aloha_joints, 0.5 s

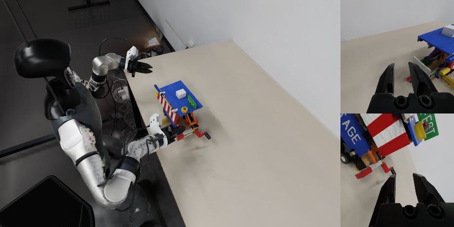R joints -24 -72 39 -40 18 40 -11, 340 -147 147, 92 27 -30, 38 -38 84, 26. L joints -23 31 23 -42 -10 82 -41, 338 181 201, 89 -34 -30, -38 -92 -8, 22. Camera 117 -545 792, 26 58 -77, 92 -40 0
[-0.408, 0.536, 0.406, -0.740, -0.171, 1.439, -0.717, 0.27, -0.413, -1.256, 0.676, -0.699, 0.313, 0.700, -0.195, 0.32]

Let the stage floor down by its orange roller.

[-0.216, 0.492, 0.561, -0.702, -0.211, 1.339, -0.654, 0.27, -0.505, -1.260, 0.915, -0.755, 0.062, 0.810, -0.164, 0.33]
